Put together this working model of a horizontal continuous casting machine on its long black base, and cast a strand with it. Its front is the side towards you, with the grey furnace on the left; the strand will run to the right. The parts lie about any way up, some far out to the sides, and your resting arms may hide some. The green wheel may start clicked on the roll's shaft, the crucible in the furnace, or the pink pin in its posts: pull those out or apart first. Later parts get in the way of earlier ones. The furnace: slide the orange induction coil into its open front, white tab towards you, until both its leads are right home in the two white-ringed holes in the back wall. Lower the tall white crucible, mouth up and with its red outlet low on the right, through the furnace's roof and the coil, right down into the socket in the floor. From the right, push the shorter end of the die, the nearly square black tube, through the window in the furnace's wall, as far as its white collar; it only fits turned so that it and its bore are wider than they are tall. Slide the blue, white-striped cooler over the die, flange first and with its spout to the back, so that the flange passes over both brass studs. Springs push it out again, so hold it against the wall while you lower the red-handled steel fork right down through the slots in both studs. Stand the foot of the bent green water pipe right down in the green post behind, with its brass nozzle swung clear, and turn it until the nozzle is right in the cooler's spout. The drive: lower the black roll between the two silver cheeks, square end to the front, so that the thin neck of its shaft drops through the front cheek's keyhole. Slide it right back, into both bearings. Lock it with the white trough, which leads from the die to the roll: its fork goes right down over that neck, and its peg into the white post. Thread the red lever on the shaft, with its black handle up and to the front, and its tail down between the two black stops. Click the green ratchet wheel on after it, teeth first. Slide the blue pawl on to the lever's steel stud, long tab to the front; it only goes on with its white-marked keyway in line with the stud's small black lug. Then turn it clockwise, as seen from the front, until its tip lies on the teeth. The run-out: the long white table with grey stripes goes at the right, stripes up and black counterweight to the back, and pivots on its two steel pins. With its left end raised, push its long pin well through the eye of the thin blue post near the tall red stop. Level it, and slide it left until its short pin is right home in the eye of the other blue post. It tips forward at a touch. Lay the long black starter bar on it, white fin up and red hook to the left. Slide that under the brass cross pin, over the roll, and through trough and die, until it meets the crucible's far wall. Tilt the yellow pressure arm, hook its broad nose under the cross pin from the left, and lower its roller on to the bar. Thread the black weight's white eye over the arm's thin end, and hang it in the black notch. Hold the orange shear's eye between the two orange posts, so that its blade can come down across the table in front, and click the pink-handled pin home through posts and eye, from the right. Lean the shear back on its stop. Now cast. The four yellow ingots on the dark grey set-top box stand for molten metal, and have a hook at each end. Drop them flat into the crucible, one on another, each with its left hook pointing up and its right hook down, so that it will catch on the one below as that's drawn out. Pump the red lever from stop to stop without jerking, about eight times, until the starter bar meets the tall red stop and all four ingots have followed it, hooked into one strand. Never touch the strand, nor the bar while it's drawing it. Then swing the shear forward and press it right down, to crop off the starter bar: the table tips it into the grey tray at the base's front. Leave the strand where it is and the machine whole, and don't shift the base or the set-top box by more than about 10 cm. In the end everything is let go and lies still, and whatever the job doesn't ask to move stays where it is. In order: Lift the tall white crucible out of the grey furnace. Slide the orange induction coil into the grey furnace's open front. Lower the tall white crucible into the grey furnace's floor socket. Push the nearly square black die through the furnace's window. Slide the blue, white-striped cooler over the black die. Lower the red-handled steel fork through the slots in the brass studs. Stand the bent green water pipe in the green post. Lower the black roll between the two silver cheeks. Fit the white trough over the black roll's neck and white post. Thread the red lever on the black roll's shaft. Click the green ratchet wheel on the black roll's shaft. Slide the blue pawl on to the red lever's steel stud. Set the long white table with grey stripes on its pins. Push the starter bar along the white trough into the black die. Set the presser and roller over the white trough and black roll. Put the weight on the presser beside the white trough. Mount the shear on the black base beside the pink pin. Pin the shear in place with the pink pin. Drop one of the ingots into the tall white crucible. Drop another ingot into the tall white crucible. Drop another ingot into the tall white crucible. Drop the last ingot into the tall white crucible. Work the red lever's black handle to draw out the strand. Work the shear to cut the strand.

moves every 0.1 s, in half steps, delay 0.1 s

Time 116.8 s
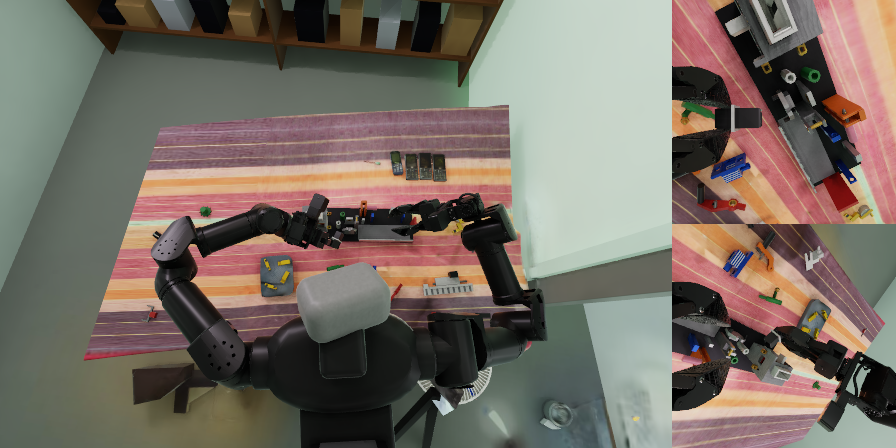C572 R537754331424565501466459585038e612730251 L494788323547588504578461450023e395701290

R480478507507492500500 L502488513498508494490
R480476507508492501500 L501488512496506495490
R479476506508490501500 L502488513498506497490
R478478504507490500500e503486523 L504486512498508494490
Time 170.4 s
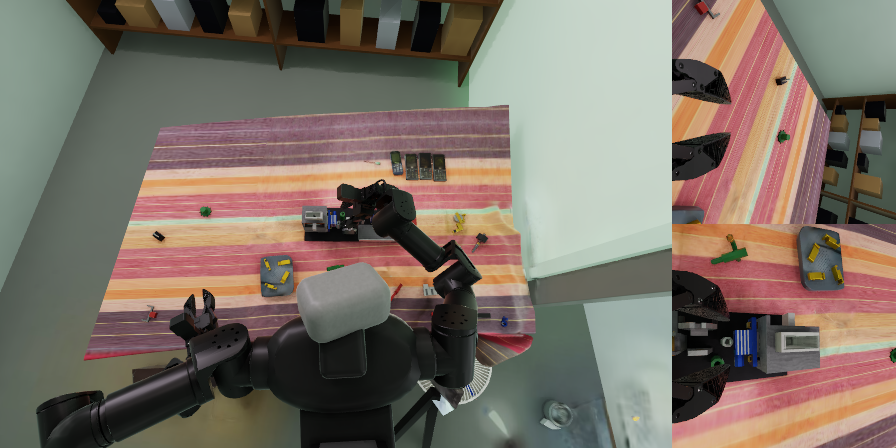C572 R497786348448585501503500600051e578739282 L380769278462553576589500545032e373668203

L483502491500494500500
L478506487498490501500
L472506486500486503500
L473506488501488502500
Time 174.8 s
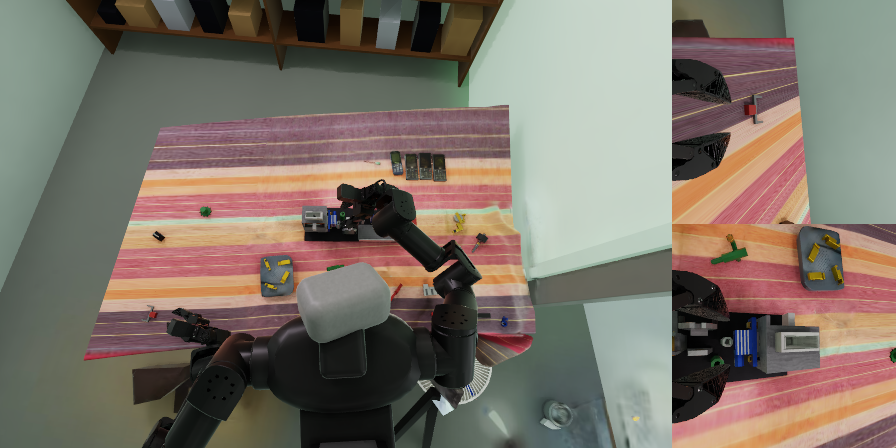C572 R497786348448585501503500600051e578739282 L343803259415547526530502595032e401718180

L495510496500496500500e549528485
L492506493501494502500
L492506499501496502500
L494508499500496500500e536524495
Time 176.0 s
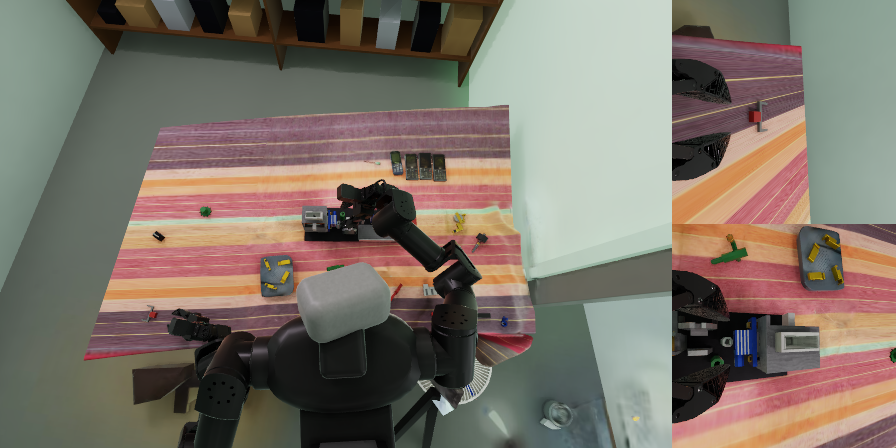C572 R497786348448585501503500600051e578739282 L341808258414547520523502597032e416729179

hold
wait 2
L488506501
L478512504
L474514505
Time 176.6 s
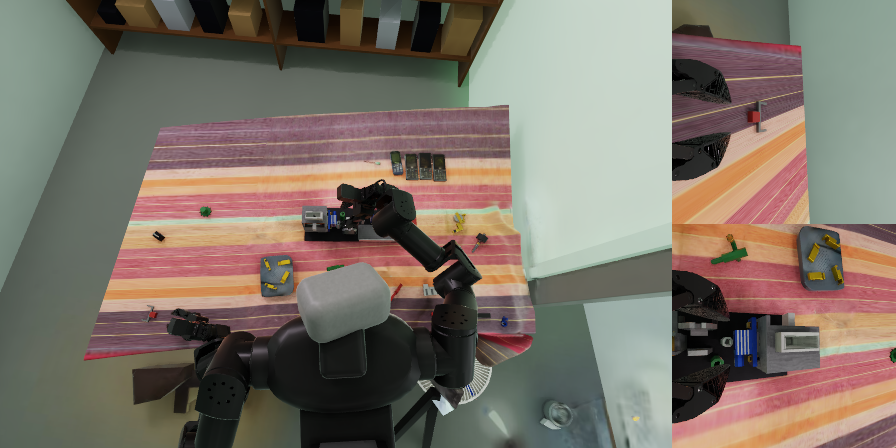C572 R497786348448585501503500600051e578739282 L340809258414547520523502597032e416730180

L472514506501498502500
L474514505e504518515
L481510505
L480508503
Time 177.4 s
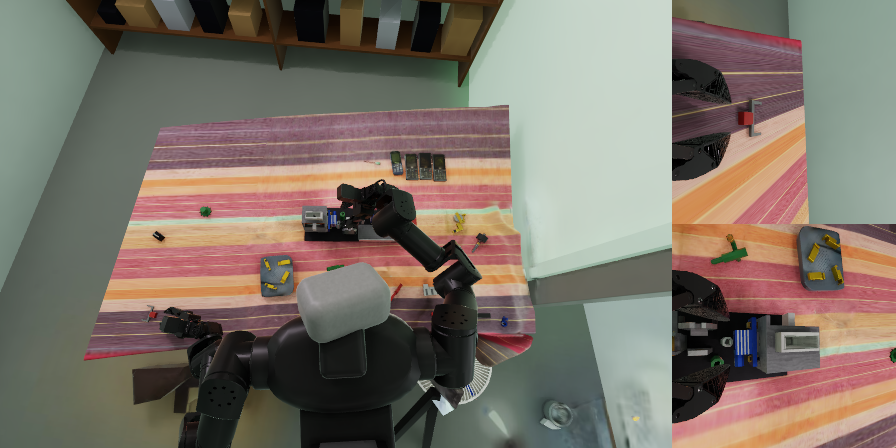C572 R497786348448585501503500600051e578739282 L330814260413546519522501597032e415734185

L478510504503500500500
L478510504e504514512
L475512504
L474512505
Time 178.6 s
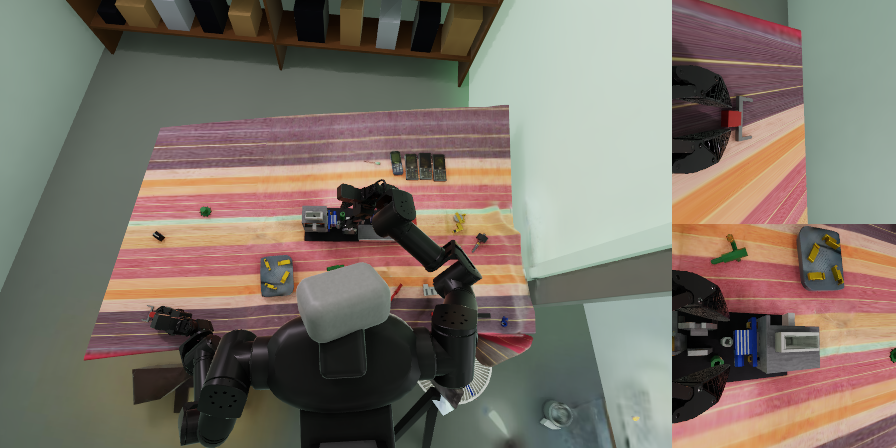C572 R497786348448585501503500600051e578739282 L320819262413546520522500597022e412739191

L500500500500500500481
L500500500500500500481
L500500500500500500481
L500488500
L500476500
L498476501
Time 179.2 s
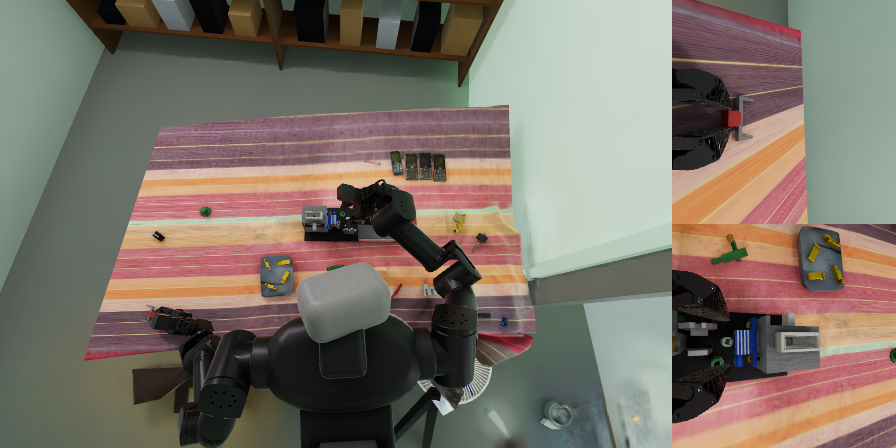C572 R497786348448585501503500600051e578739282 L320818262413546519522501597020e412738191

L498476501
L500474500
L498468501
L498466501
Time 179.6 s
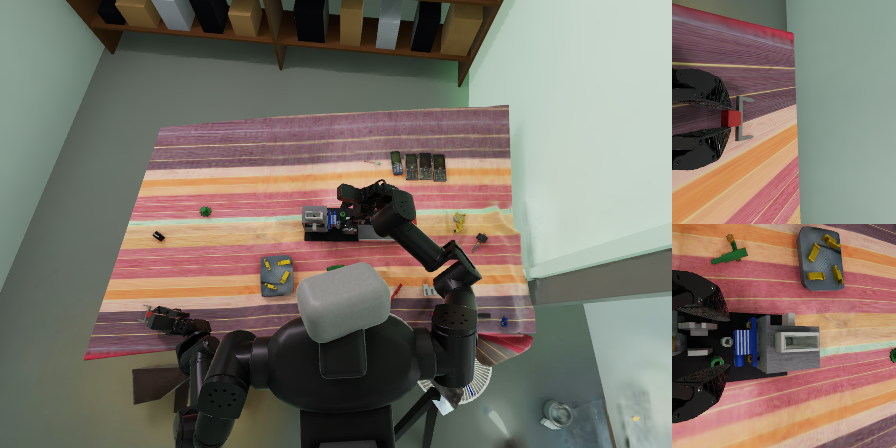C572 R497786348448585501503500600051e578739282 L320813262413546519522501597020e411735188

L498466501
L498466501
L498468501
L498468501
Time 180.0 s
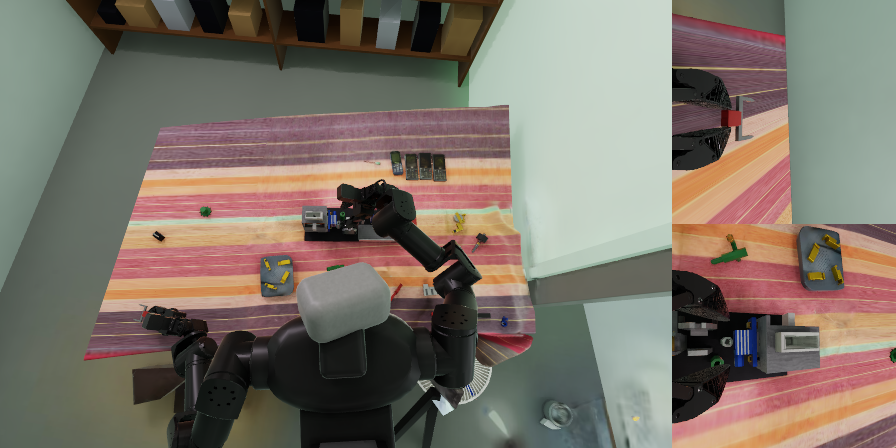C572 R497786348448585501503500600051e578739282 L320807262413546519522501598020e410732185

L498468501
L498474501
L500486500
hold
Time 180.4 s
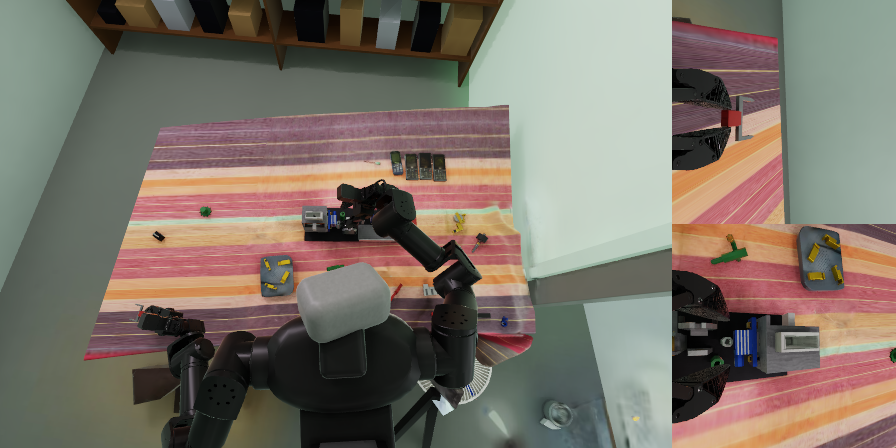C572 R497786348448585501503500600051e578739282 L320802262413546520522500597020e409729183

hold
hold
R503504500500500503478 L500490507500502503490
R503508500500500507478 L499480516499504506490
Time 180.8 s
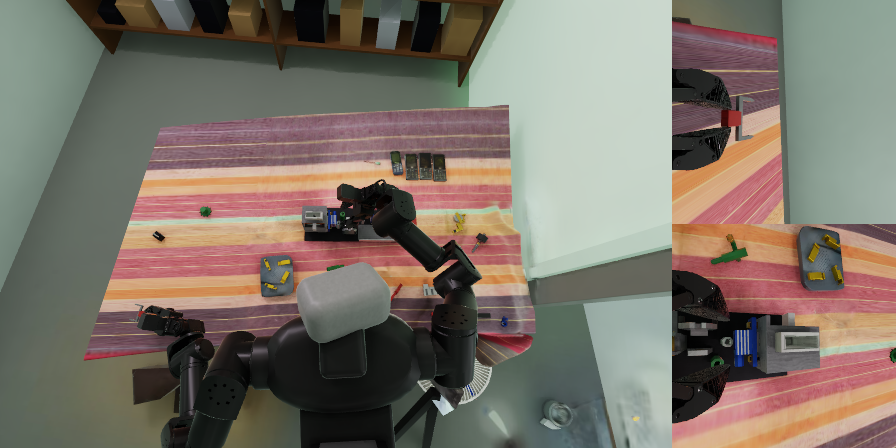C572 R497785348448585501503500600049e579739281 L320802262413545520522501597020e409729183

R506514501500500510482 L500474520499506506490
R507516500499500508492 L500474520499506506490
R507516500499502508500 L499474518500506507490
R506514498499502508500 L499474518500506507490
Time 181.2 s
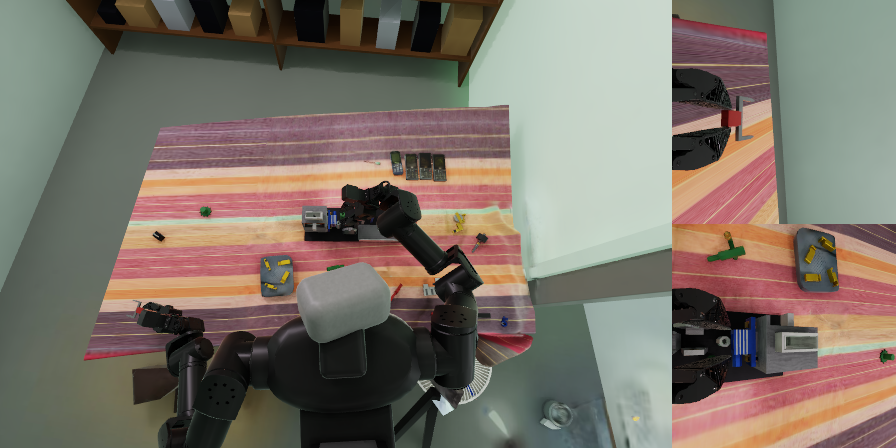C572 R497787348442582501502500600030e580741278 L320797266412542522526502597020e407728183

R507514500499502508500 L501476517499506506490
R506512501499502508500 L499474518498506507490
R507514500499502508500 L499474518499506508490
R507514500499500508500 L499474518500506507490
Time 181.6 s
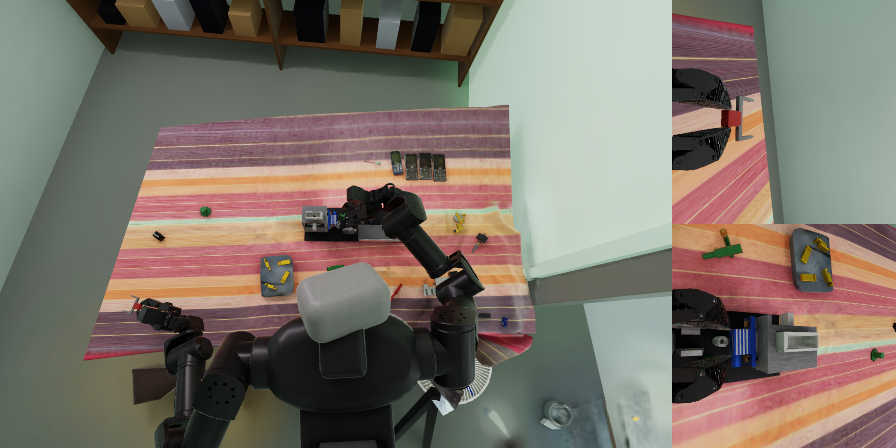C572 R497789348437578502502500600029e581743275 L320792269411538526529504596020e406727183

R507514500499500506500 L499474518500506507490
R507514500499502506500 L499472521499506508490
R506514498499502508500 L500472520500504507490
R507514500499502508500 L500474520499506506490
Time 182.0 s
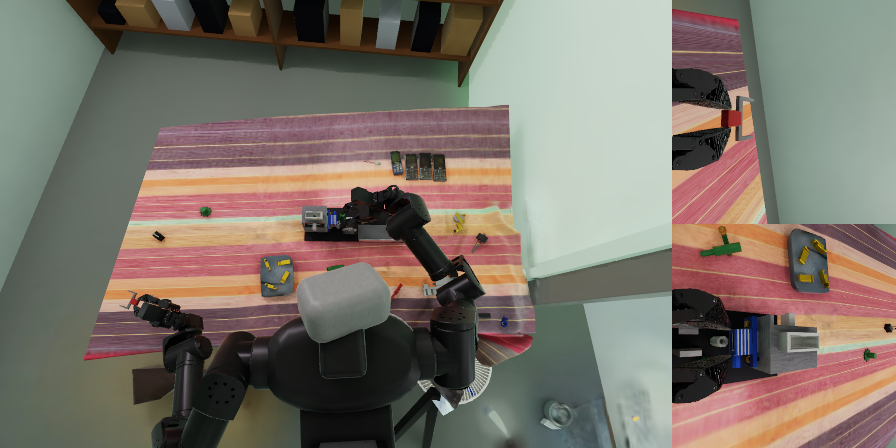C572 R497790348433574501502500600029e581744273 L320787273410534529532506594020e405726183

R507514500500502507500 L499474518499506506490
R506512501500500507500 L499472518499506508490
R506514498498500507500 L499474518499506508490
R507514500498502507500 L502476519499506506490
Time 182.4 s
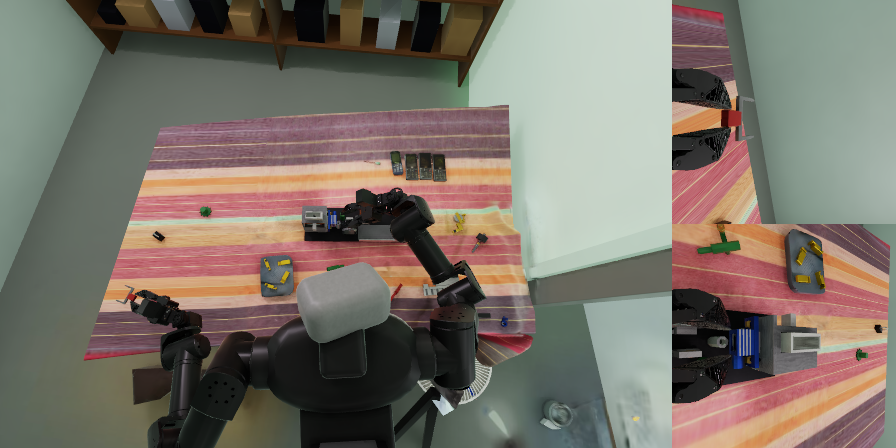C572 R498792348428570501502500600029e582745270 L320782276410530532536508593020e403725183

R504514499499502508500 L500474520500506507490
R504514499499500508500 L500472520499506508490
R504512499499500508500 L499472518499506508490
R504512499500502507500 L500472520500506507490
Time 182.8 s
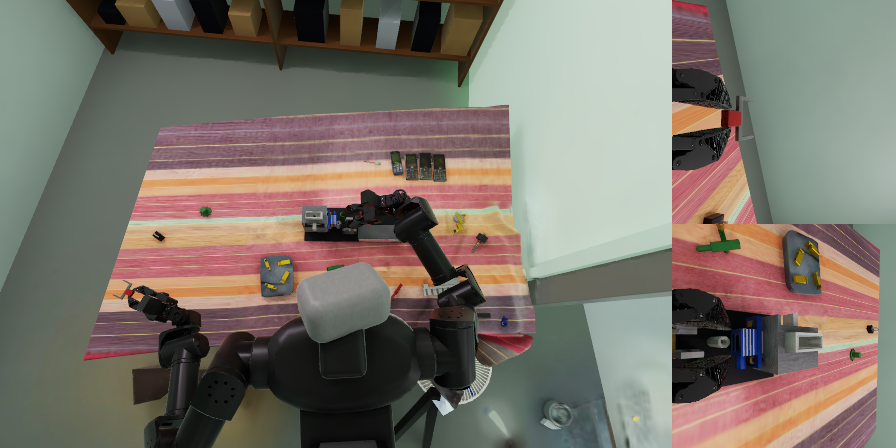C572 R498794348424565501502500600029e582746269 L320778280410526535539510592020e401723183

R504512499500502507500 L499474518499506506490
R503514498499500508500 L499474518499506506490
R504514499499500508500 L499472518499506508490e498500501
R504514499498502507500 L500474520499506508490e500502503
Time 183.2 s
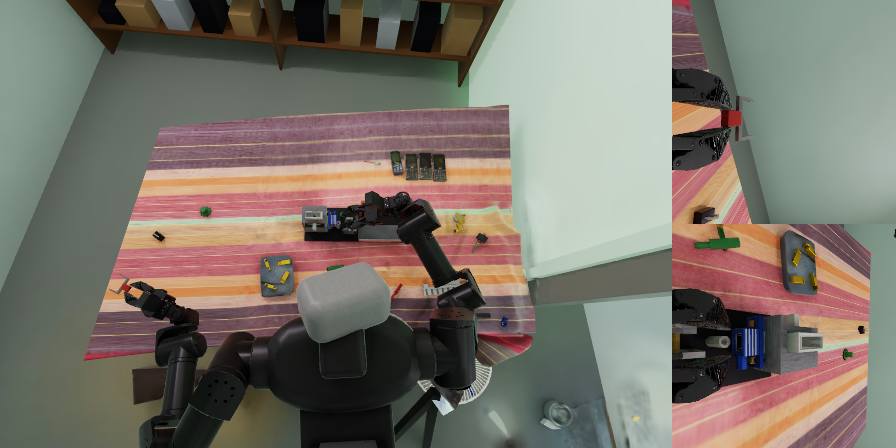C572 R499795348421561501501500600029e582746267 L319773283410522539542513590020e400722184

R504512499498502507500 L500474520500504507490
R504512499499502508500 L501472522500506507490
R504512499500502507500 L501472522500506507490
R504514499500500507500 L500472520500506507490
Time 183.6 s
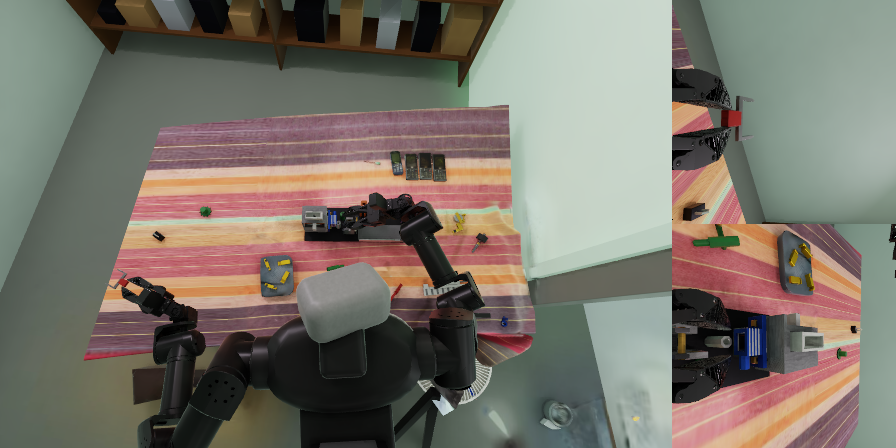C572 R499797348417556502502500600029e581747267 L320768287411518542544515588020e399722184

R503512500499500508500 L499474518499506506490
R504510499 L499474518498506507490
L502474519499506508490
L502474519500506507490
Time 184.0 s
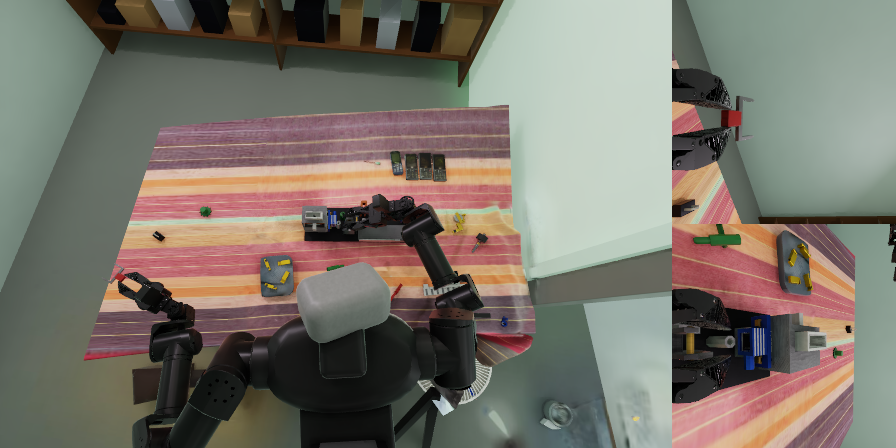C572 R500799348415553502502500600029e581747266 L319763290412514545547518587020e397720185

L500474520500506507490
L500472520499506508490
L500472520499506508490
L500472520499506506490
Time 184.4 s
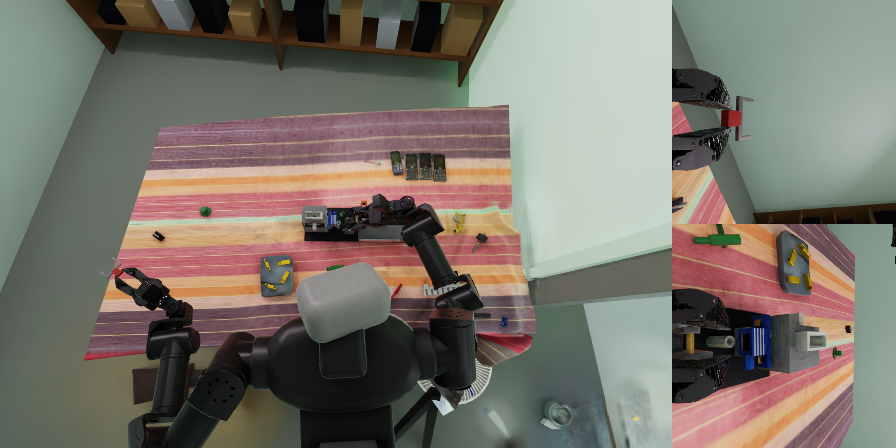C572 R500799348415553502502500600029e581747266 L319758294413510548549520585020e395719185

L502474519499506506490
L502474519500506507490
L502474519499506508490
L500474520499506508490
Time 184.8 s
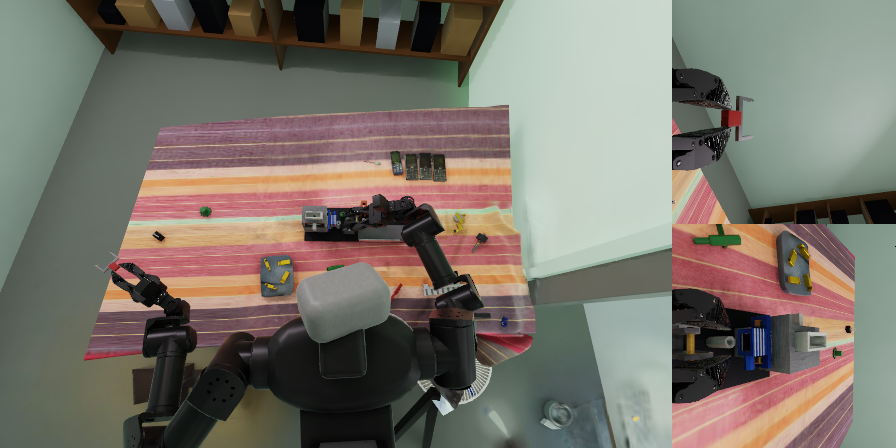C572 R500799348415553502502500600029e581747266 L320753297414506551551523583020e393718186

L501474522500506507490
L502474519499506506490
L502472519498506507490
L500472520499508508490
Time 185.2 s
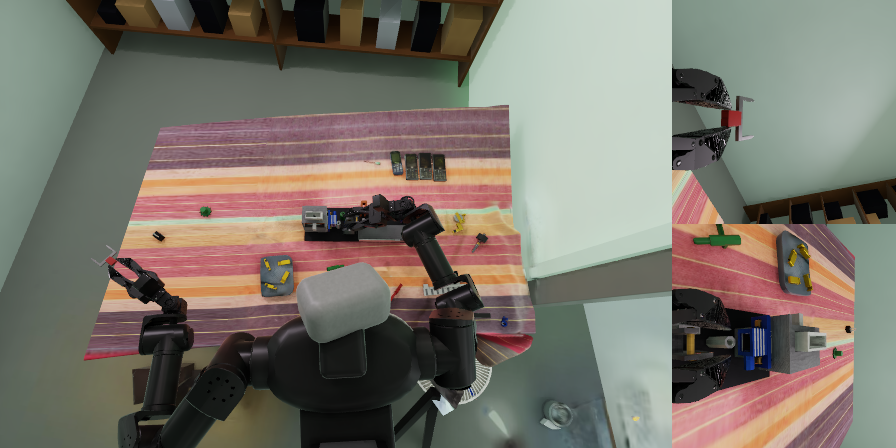C572 R500799348415553502502500600029e581747266 L320748301416503554553526581020e391716187

L503474520500508507490
L502476516500506507490
L505474519499506508490
L506474521499506508490
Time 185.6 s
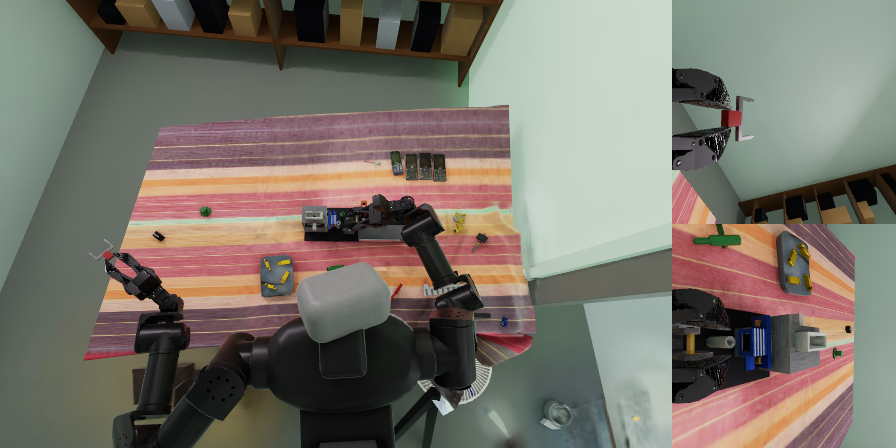C572 R500799348415553502502500600029e581747266 L320743304419499558555529578020e390714188

L506474521500506507490
L506474521500506507490
L507474520499508508490
L509474521499508508490
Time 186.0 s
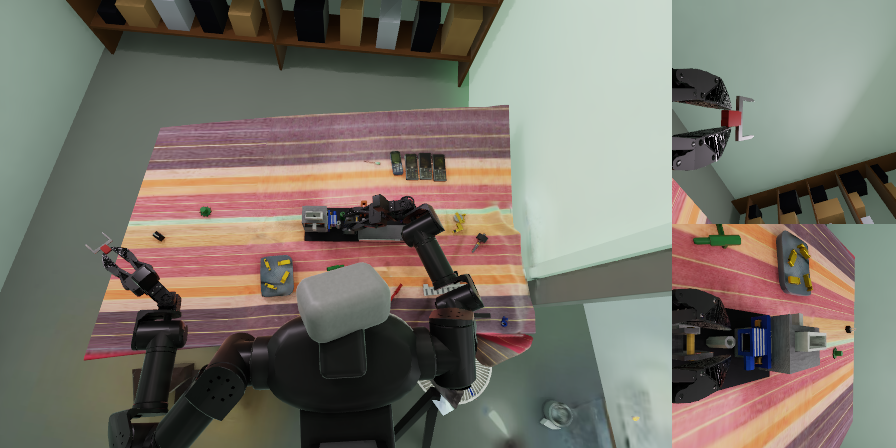C572 R500799348415553502502500600029e581747266 L321738308421495561557532576020e388713189

L506476518499506508490
L509476521500506507490
L510476520500506507490
L513476520499508508490
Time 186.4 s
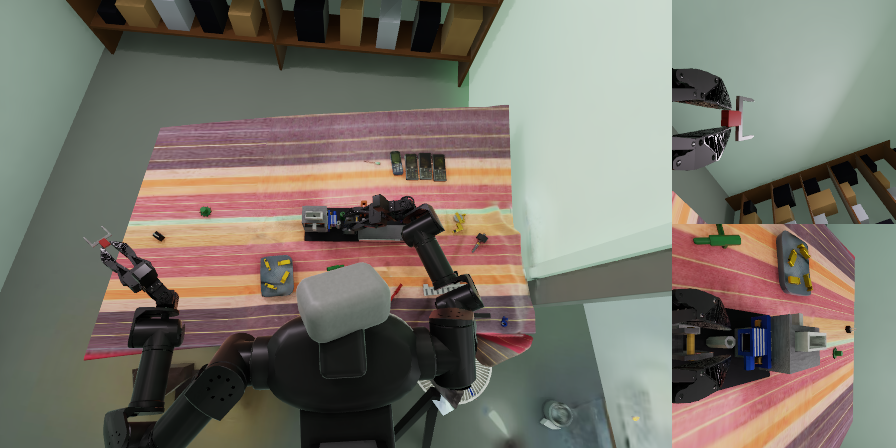C572 R500799348415553502502500600029e581747266 L322734311424491564558535573020e387712190

L513476520499508508490
L512478519499506508490
L513476520499506508490
L511476522499508508490
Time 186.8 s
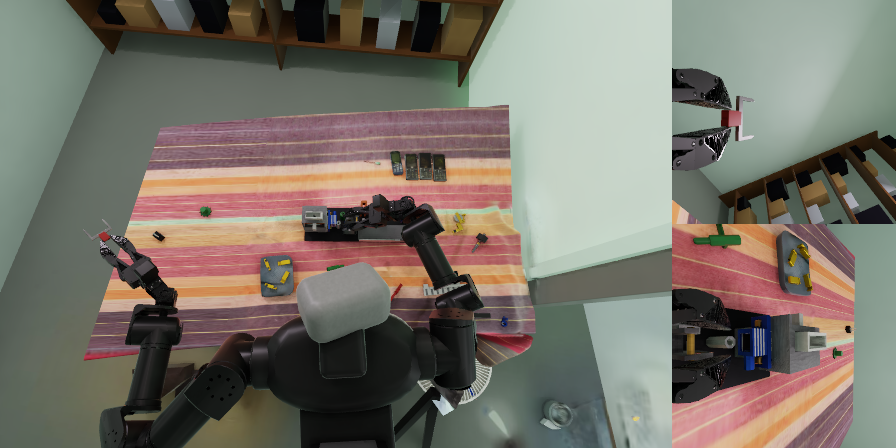C572 R500799348415553502502500600029e581747266 L324729315428488568559539570020e385711191

L511476522500508507490
L513478518500506507490
L516480518499506508490
L517480519499508508490
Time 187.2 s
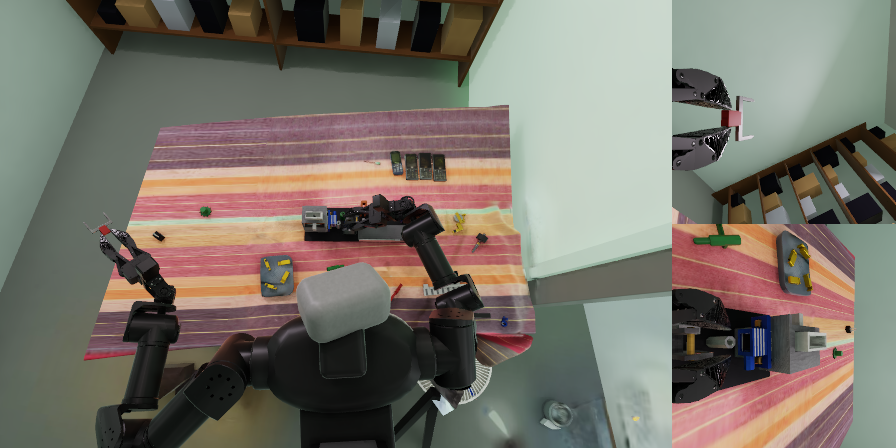C572 R500799348415553502502500600029e581747266 L327725319431484571560542568020e384709192

L517480519499508508490
L517478519500506507490
L517478519500508507490
L517478519500508510490
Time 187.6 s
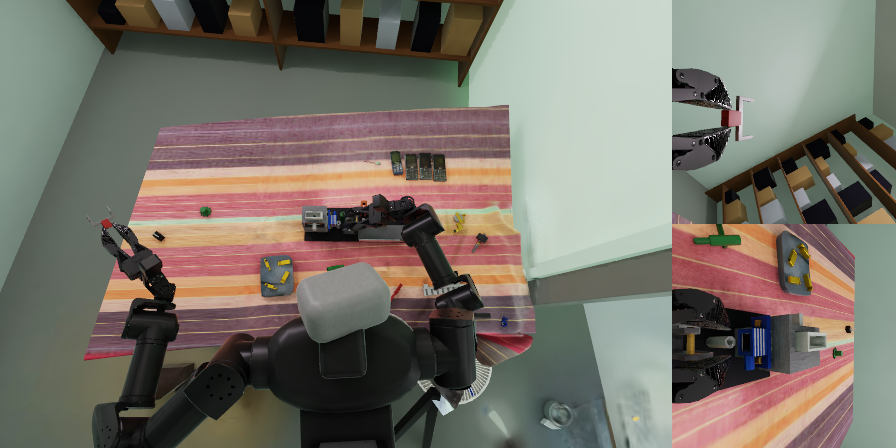C572 R500799348415553502502500600029e581747266 L330721322436481574561546564020e382708193

L516480518500506510490
L516482518500506507490
L518482517500506507490
L519482518499508508490
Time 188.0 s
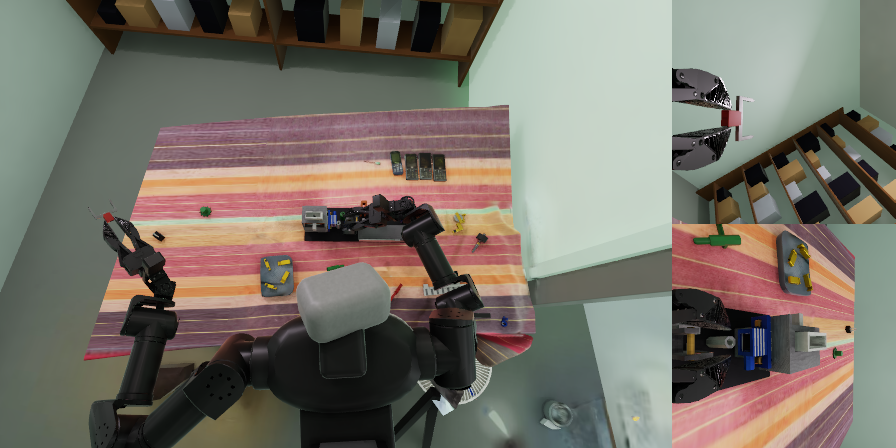C572 R500799348415553502502500600029e581747266 L333718326440478577561549562020e381707194

L522482519499508508490
L521482517499506508490
L522482519500506507490
L519480518500508507490
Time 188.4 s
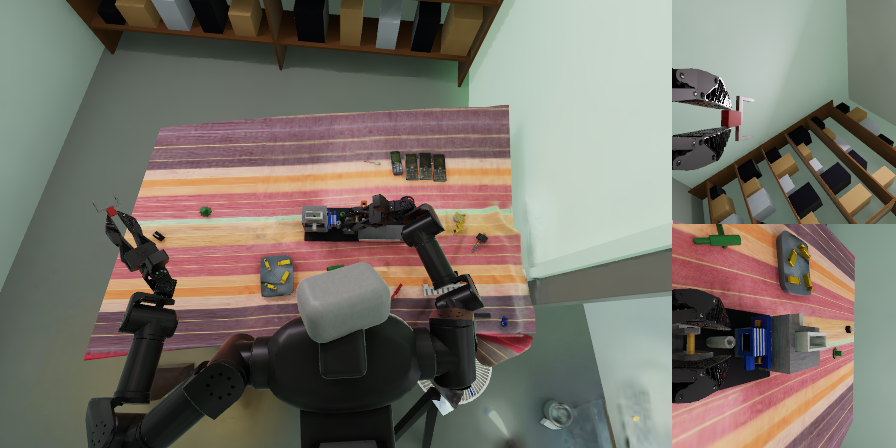C572 R500799348415553502502500600029e581747266 L337714329445475580561553559020e380706195

L519480518500508507490
L519480518499506508490
L521482517499506508490
L522482519502508509490
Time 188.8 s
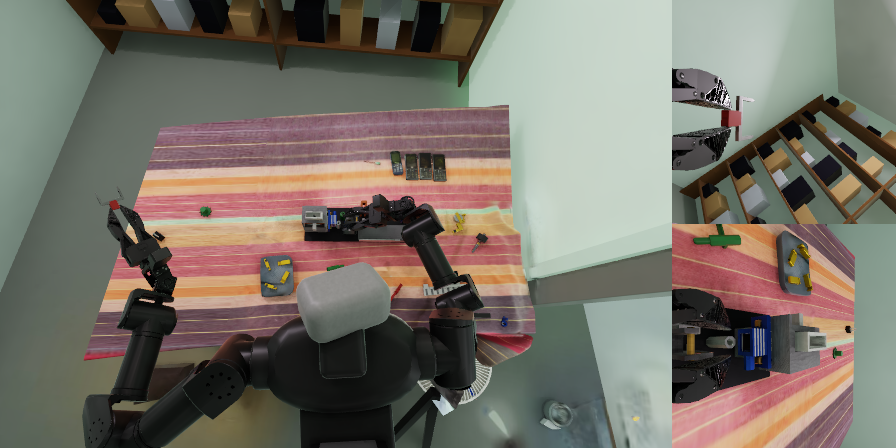C572 R500799348415553502502500600029e581747266 L341711333450473582561557556020e379705197

L522484519500508507490
L519484518499508508490
L521480517499506508490
L521482517499506508490
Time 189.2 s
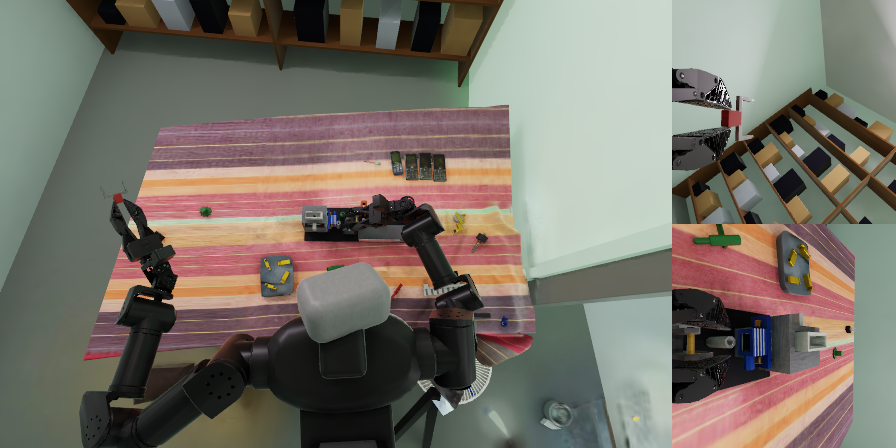C572 R500799348415553502502500600029e581747266 L345708336456470585560560553020e377704199

L521482517500508507490
L519482518500508507490e490486513
L518482517500506510490e488484514
L519482518500506510490
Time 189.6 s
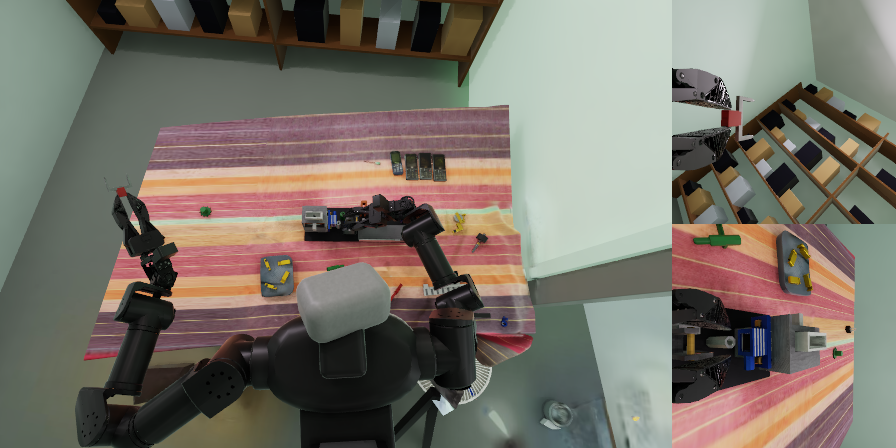C572 R500799348415553502502500600029e581747266 L349704340462468587559563550020e376702200

L518484517499506508490
L518484517499508508490
L521484517500508507490
L519482518500506507490
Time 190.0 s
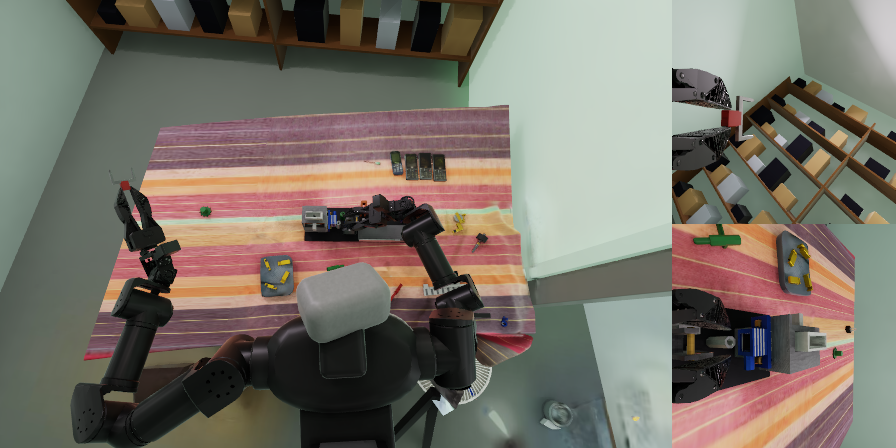C572 R500799348415553502502500600029e581747266 L352701343468466588558567547020e374700202

L518482517499506508490
L519482515500506510490
L522484516502506509490
L522488516500508507490
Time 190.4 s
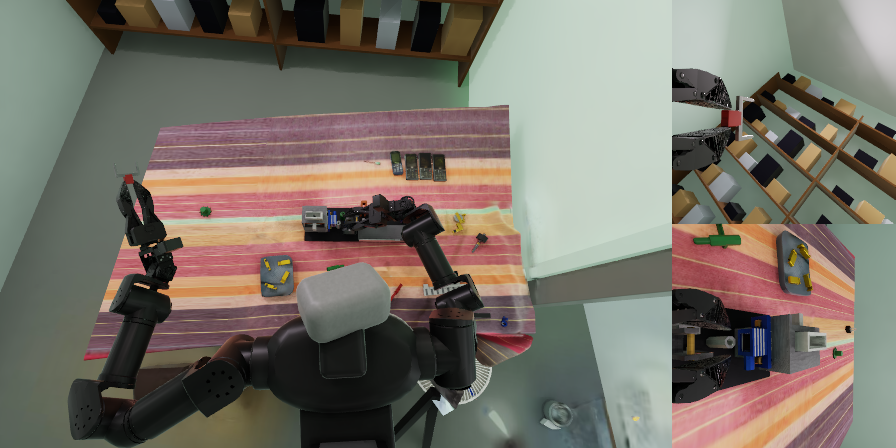C572 R500799348415553502502500600029e581747266 L356698346474465590556570544020e373699204

L522486516499508508490
L521484514500506510490
L521484514500506510490
L522486516499508508490
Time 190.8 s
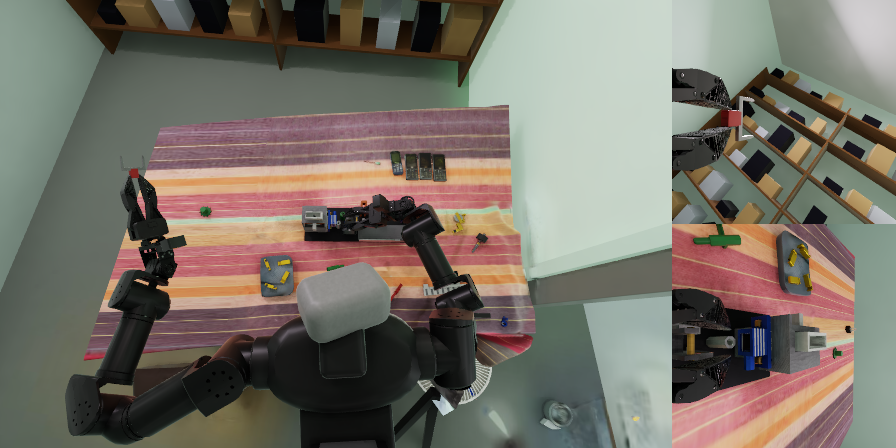C572 R500799348415553502502500600029e581747266 L361695349480463591554573541020e372699206

L514490512499506506490
L517490509500506507490
L521490511502506509490
L525488513500508510490
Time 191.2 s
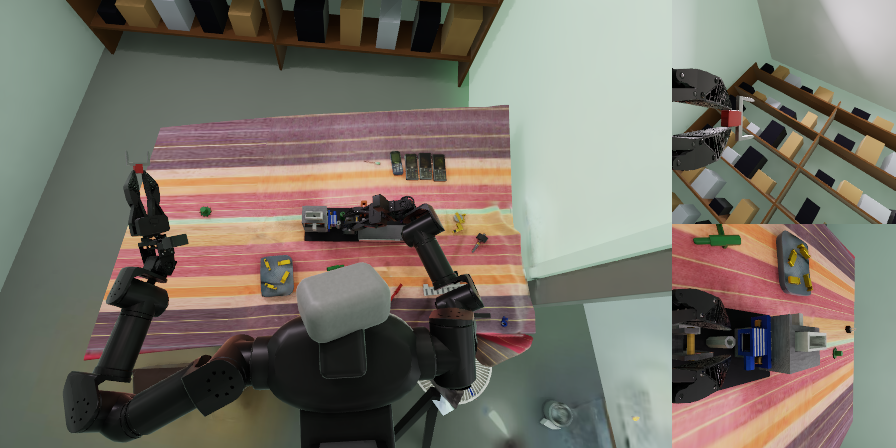C572 R500799348415553502502500600029e581747266 L365693351486463592552576539020e371698208

L525490513499508508490
L524488512499508508490
L527490512500508510490
L524490512502506509490e492484516
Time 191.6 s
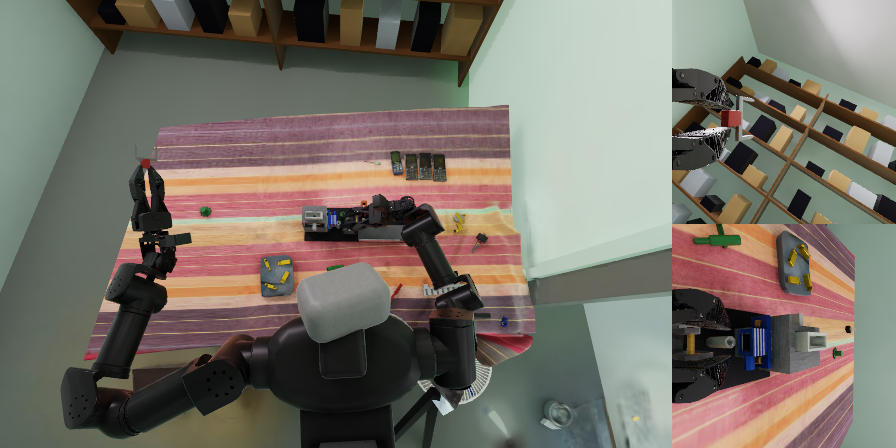C572 R500799348415553502502500600029e581747266 L370691354494463592549579536020e371697210

L526492511502506509490e494484515
L528494511500508510490
L527494509500508510490
L526494511499508508490
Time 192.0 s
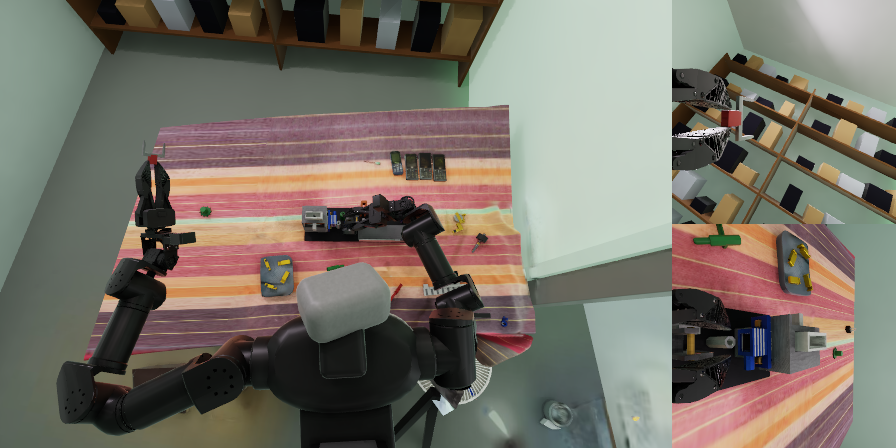C572 R500799348415553502502500600029e581747266 L376689356501462592546582534020e369695213

L527494509499508508490
L527492509500508510490
L524494509502508509490
L523496507500506507490
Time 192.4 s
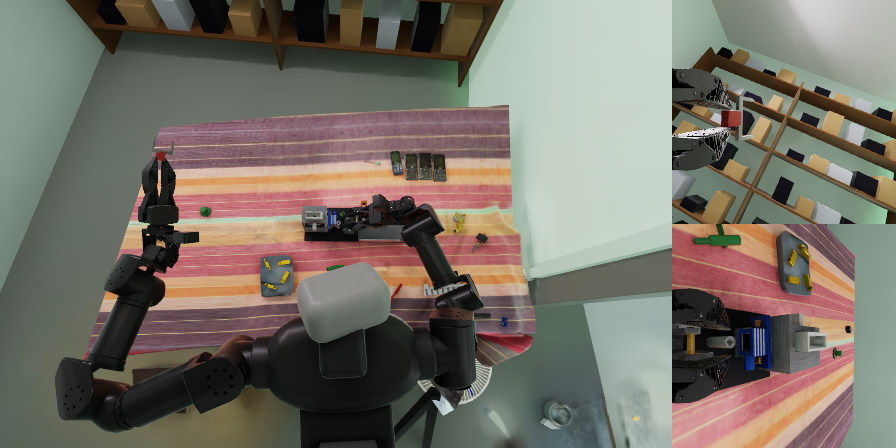C572 R500799348415553502502500600029e581747266 L381688358508462592542585531020e369694214

L526498508499506508490
L530496507500508510490
L533496507500510510490
L529498508500508510490
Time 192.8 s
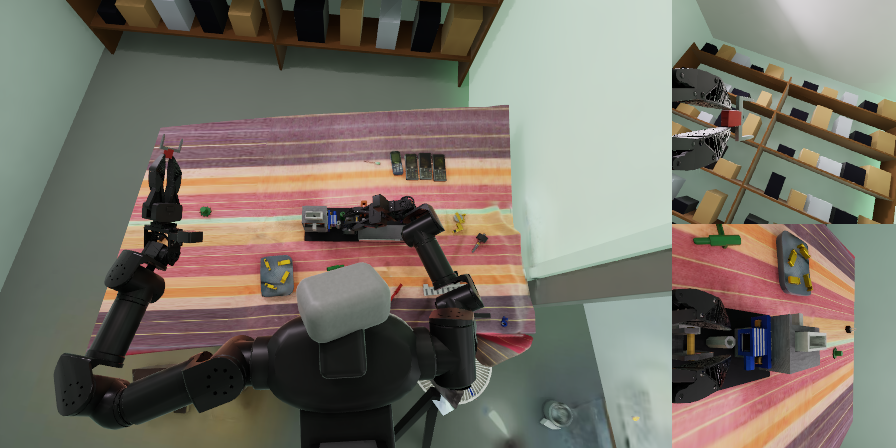C572 R500799348415553502502500600029e581747266 L387687359515463592539587529020e368693216

L528496507500508510490
L526498505500506507490
L525498506500506507490
L530498507500508510490
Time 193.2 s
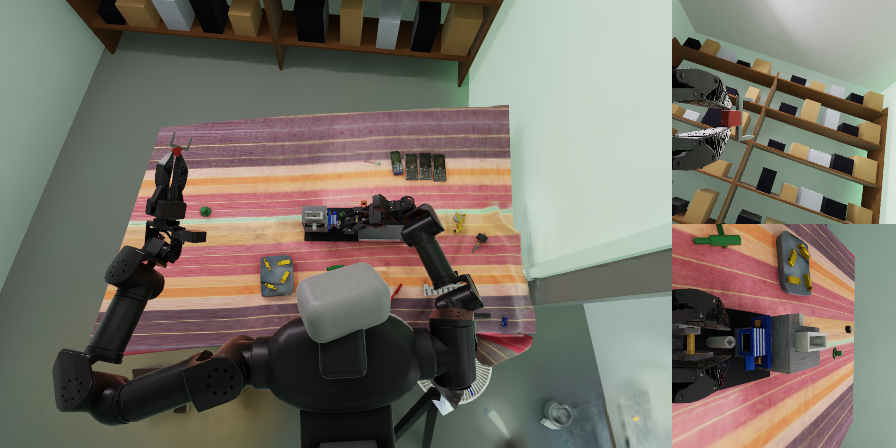C572 R500799348415553502502500600029e581747266 L392686360522464591535590528020e368692219

L530498507500508510490
L528498507502508509490
L529498505500508510490
L528498507500508510490
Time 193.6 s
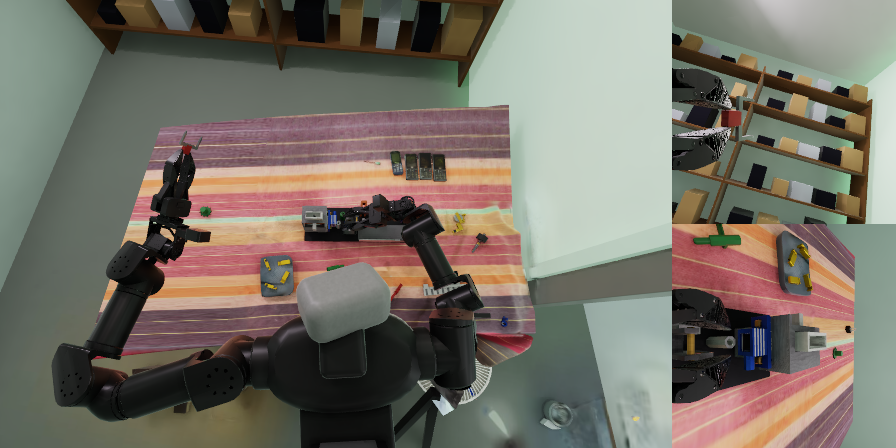C572 R500799348415553502502500600029e581747266 L398686362529465589530592526020e367691221

L526496505500506507490e497486515
L528498507500506507490
L529498505500508510490
L532500506500510510490
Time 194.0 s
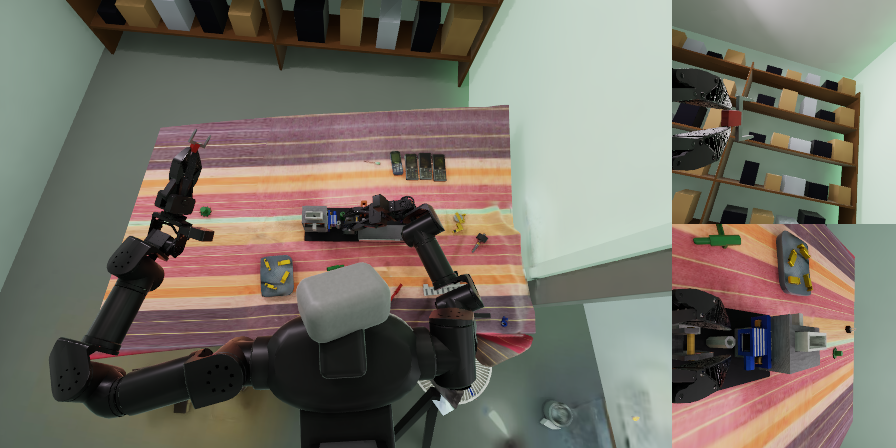C572 R500799348415553502502500600029e581747266 L404686363535467588526593525020e366689224

L528498507500508510490
L528500507500508510490
L525496503502506509490
L521496504500506507490
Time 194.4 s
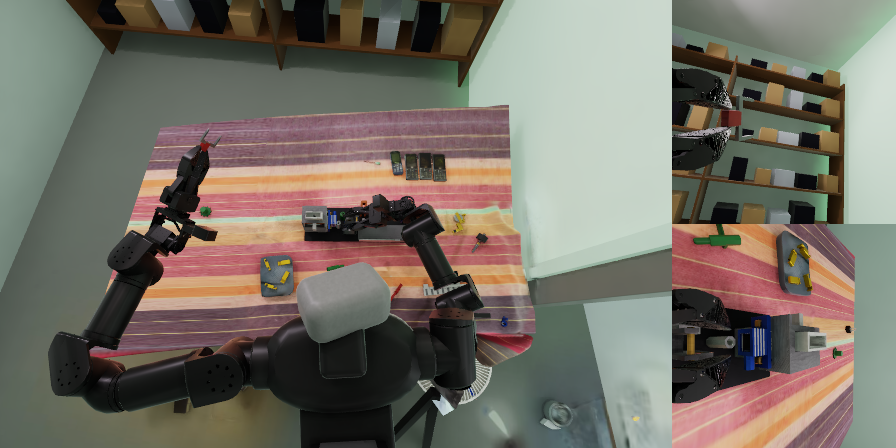C572 R500799348415553502502500600029e581747266 L409686364542470585521595523020e366689226

L515496503501504504490
L515498503501504504490
L515500503502504506490
L517500502502504506490
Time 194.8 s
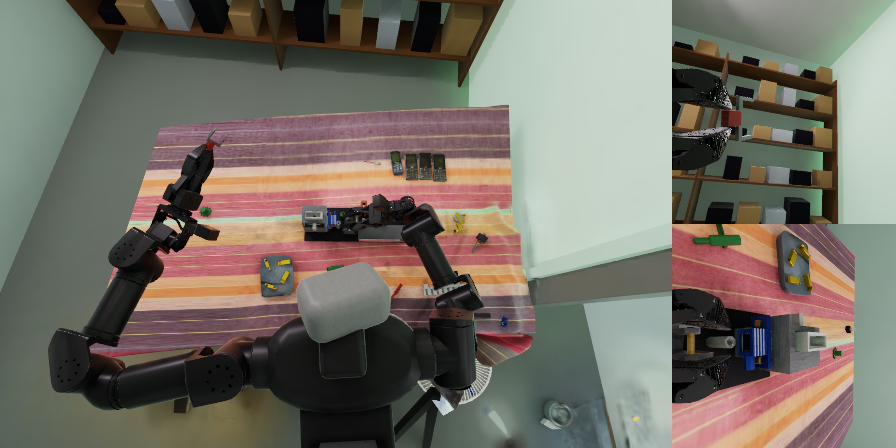C572 R500799348415553502502500600029e581747266 L413686364546471584519596523020e366688228

L514498502501504504490
L513498500501504504490
L511498502501504504490
L511498502501504504490
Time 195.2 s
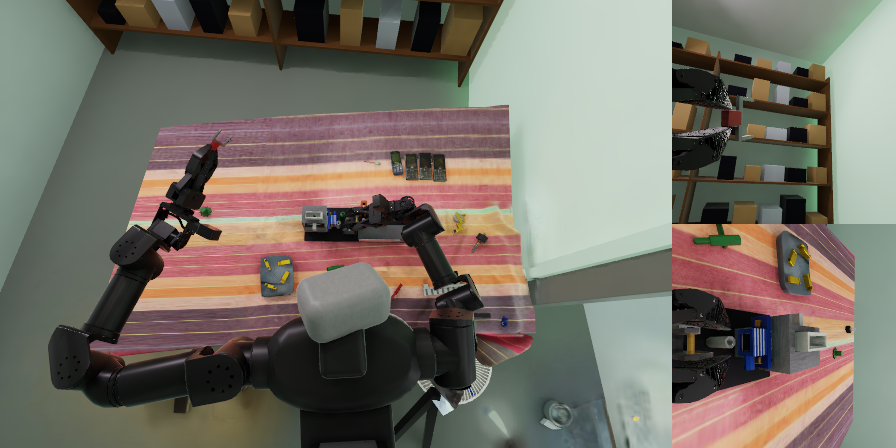C572 R500799348415553502502500600029e581747266 L416686364549472582516596523020e366688229

L510498503
L510498503501502504490
L508500501501502504490
L508498501501502504490
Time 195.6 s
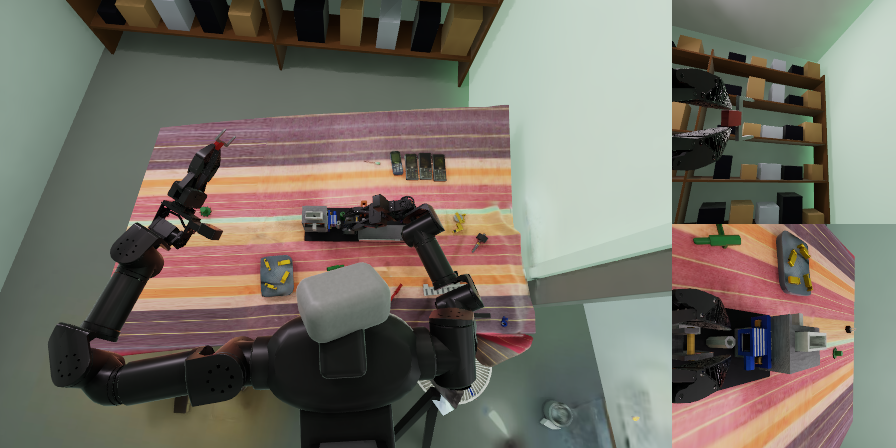C572 R500799348415553502502500600029e581747266 L418686365552473581514596523020e366687231

L508500501501504504490
L510498503
L510498503501502504490
L508498501
